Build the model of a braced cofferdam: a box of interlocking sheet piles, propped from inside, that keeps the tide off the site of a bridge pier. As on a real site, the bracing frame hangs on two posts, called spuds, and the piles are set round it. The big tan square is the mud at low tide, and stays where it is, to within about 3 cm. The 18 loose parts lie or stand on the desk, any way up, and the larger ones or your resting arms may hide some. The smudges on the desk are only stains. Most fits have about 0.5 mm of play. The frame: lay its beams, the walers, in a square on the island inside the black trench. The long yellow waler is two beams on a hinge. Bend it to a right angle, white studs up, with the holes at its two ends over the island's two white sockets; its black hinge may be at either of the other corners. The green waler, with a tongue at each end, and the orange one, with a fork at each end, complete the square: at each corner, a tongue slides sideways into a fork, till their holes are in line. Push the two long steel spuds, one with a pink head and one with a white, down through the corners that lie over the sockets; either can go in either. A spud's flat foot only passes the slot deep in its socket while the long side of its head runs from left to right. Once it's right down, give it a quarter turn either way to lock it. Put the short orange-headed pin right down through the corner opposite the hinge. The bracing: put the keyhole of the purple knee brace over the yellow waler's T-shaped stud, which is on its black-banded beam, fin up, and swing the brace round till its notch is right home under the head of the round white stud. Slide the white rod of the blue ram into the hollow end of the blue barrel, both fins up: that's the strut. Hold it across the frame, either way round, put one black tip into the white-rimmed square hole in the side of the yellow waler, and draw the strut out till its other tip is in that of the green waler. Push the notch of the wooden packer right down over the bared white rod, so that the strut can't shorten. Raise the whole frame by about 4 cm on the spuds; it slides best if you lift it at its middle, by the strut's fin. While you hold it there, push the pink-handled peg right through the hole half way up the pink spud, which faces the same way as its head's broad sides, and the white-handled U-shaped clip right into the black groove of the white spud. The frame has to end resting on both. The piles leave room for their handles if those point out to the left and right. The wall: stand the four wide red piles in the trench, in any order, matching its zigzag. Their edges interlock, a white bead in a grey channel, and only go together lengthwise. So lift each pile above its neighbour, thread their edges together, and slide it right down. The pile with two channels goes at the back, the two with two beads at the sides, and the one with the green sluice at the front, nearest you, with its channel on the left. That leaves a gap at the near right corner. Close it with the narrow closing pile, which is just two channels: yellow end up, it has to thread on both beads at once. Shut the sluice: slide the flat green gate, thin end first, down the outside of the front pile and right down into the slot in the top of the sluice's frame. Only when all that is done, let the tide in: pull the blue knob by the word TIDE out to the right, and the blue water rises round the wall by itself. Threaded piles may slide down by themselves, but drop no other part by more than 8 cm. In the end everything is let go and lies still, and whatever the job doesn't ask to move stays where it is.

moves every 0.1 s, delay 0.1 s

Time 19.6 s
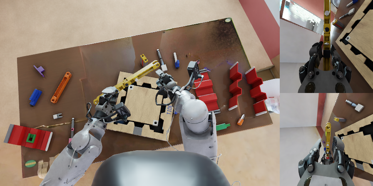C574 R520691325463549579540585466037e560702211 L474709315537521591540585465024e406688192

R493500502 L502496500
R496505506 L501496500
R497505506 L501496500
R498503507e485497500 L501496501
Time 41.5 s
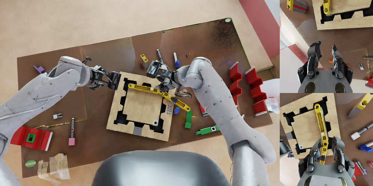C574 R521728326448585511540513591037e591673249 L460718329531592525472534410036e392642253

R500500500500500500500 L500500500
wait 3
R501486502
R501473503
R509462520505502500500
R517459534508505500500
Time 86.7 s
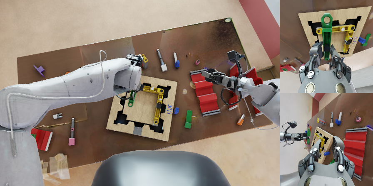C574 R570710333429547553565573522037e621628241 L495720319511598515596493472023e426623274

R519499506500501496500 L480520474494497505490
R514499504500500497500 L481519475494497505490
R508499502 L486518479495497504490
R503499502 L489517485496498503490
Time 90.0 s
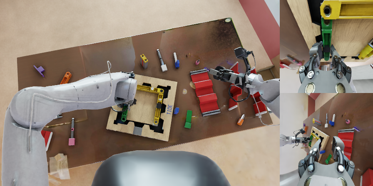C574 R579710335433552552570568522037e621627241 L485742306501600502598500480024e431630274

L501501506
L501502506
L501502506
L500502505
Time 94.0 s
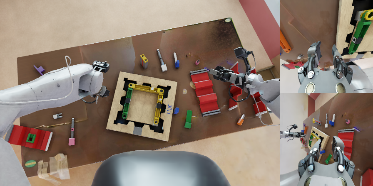C574 R579710335433552552570568522037e621627241 L456732316503599510596500472035e409620267

L462500507503502499500
L462500506502502499500
L462500507503502500500
L461500509503502500500e479505485
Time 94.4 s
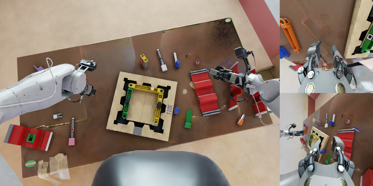C574 R579710335433552552570568522037e621627241 L442731318505599514595499469035e401619262

L461500509503502500500e479507484
L462500508503501499500
L463500507502502499500
L461500508502502500500
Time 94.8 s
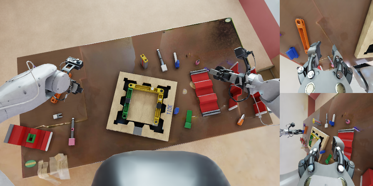C574 R579710335433552552570568522037e621627241 L425731321507598518594500465035e393620255

L460500509503501500500
L461500508503501500500
L474500505
L479503504501501500500e494507494
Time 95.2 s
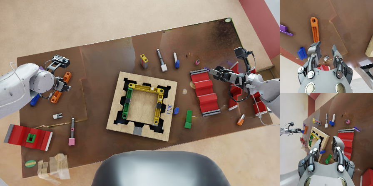C574 R579710335433552552570568522037e621627241 L411731324508597522593501462035e389621251

L480505505502502500500e495509495
L477506504
L483504504501501500500
L486503504
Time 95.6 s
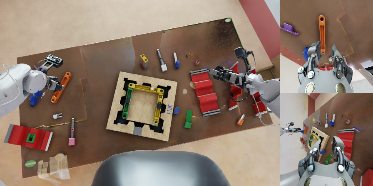C574 R579710335433552552570568522037e621627241 L404732326509597524592501461035e387623250

L489503502
L494505501
L497507501
L499509501
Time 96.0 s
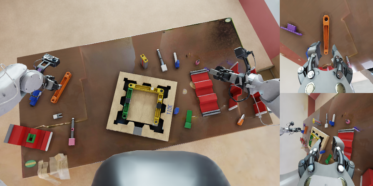C574 R579710335433552552570568522037e621627241 L401733327509597524592502460035e387624250

L500509501
L500509501
L500506501
L500503501
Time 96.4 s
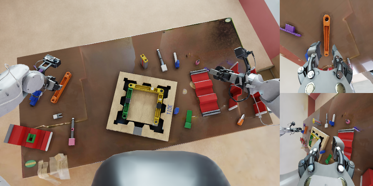C574 R579710335433552552570568522037e621627241 L400736328509597524592502460035e388626251

hold
hold
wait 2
L501509502501501499500
L501516504
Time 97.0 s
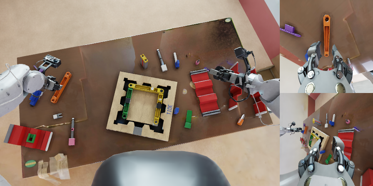C574 R579710335433552552570568522037e621627241 L401737328509596525592502460035e389626252

L499513501
L500511501
L501511503
L502512502
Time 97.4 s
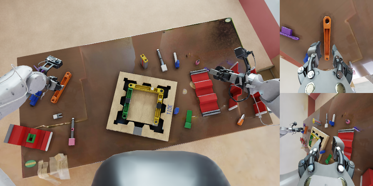C574 R579710335433552552570568522037e621627241 L401742329510596525591501459035e391629254

L501509502
L500505501
L500505501
L500507501
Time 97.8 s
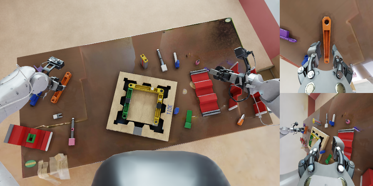C574 R579710335433552552570568522037e621627241 L401745330510596525591501459035e393632256

L501508501
L501508501
L501504501
hold
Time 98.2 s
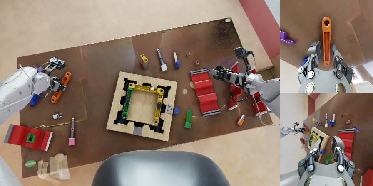C574 R579710335433552552570568522037e621627241 L401748331510596525591501459035e394634257

hold
hold
L499500500500500500465
L499500500500500500465
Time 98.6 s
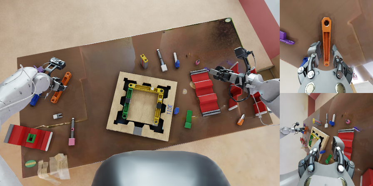C574 R579710335433552552570568522037e621627241 L401748331510596525591501459035e394634257

L500500500500500500478
L500500500500500500479
L500500500500500500479
L500500500500500500479
L500487500
L500474500
L509461496501505500490
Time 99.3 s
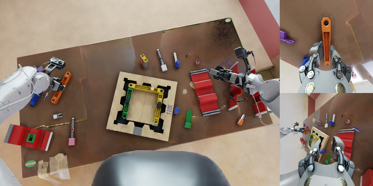C574 R579710335433552552570568522037e621627241 L402747330510596524591501459022e394633256

L519457490501511500490
L528468486500513500490
L531482485500512500490
L532490481500512500490e492496491
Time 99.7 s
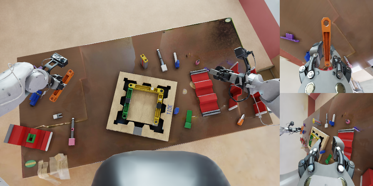C574 R579710335433552552570568522037e621627241 L410732327513596524585501447022e388623251

L531494481500512500490e493500492
L533496483500511500490
L533499481500512500490
L520499489500508500490
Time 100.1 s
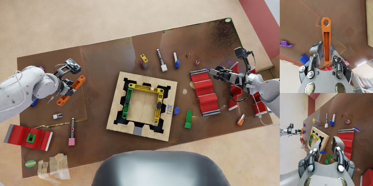C574 R579710335433552552570568522037e621627241 L423729320517596521575501434022e387622249

L520500489500507500490
L526500485500510500490
L534500481499512500490
L520500489500507500490
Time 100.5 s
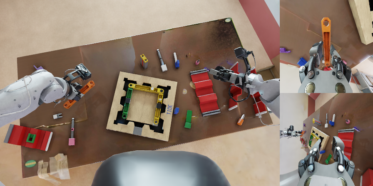C574 R579710335433552552570568522037e621627241 L433729315520596519566501425022e387621250

L520500489500508501490e501504502
L526500486500510501490e502505503
L535501481500512499490
L521501488500507500490
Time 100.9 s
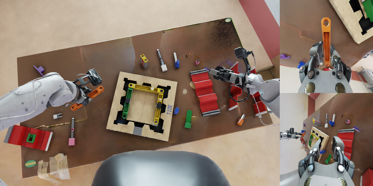C574 R579710335433552552570568522037e621627241 L443729310521596516556501417022e389622251

L520500488500507500490
L527500486500510500490
L535500482500512500490
L521500489500507500490
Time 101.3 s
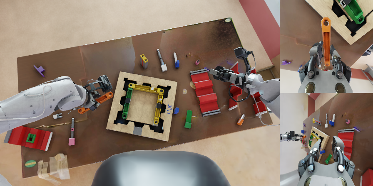C574 R579710335433552552570568522037e621627241 L453729305523596513545501411022e391622254

L520500488500508500490
L526500485500510500490
L535500480500513500490e512507510
L521500488500508500490e506507505
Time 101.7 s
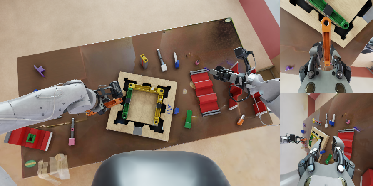C574 R579710335433552552570568522037e621627241 L463729300525596510534501406022e395622258

L521501488499507500490
L526501485500510500490
L534500481500512500490
L521500488500507500490
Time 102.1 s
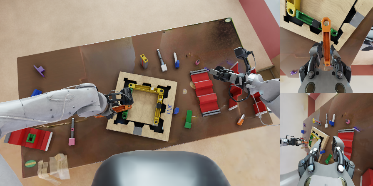C574 R579710335433552552570568522037e621627241 L473729295526596506522501402022e399624261

L521500489500508500490
L526501486500510500490
L532500482500512500490e518509511
L519500488500507500490e510509506
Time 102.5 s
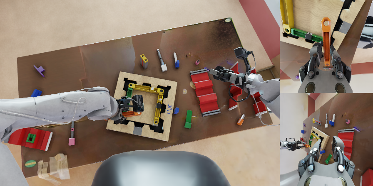C574 R579710335433552552570568522037e621627241 L484729290527596503509501400022e405625265

L517504490500506500490
L516508491500507500490
L517508490500507500490
L513507493500505500490
